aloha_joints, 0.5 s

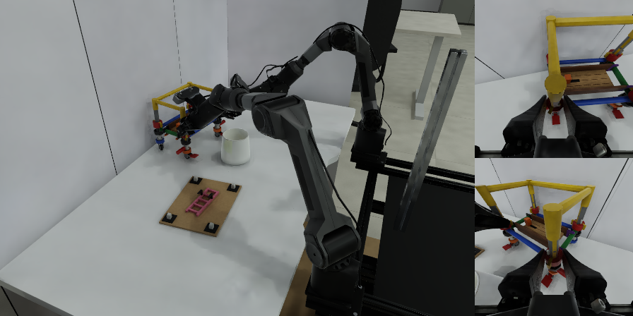R joints 13 110 -56 -30 -28 20, 485 -161 101, 82 40 -41, 44 -90 0, 31. L joints -37 125 -103 36 32 -47, 515 10 109, 72 -16 -68, -22 -98 0, 30. Camera -31 842 643, 34 -77 -55, -91 -41 0
[-0.641, 2.184, -1.806, 0.631, 0.553, -0.826, 0.30, 0.220, 1.918, -0.978, -0.527, -0.483, 0.356, 0.31]

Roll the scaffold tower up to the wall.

[-0.578, 2.152, -1.750, 0.348, 0.422, -0.411, 0.26, 0.220, 1.936, -1.015, -0.518, -0.457, 0.360, 0.26]
